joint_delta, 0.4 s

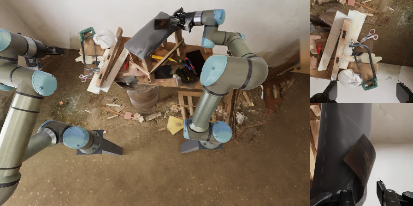R joints 80 -70 98 -154 -35 43, 712 -168 336, 48 75 -45, 24 38 89, 38. L joints 72 -127 111 -105 -82 -15, 378 458 445, 51 -1 -86, 0 100 -1, 88. Camera -152 -13 1092, 36 -2 -93, -4 -100 1

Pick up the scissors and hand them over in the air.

R488483507522507483500
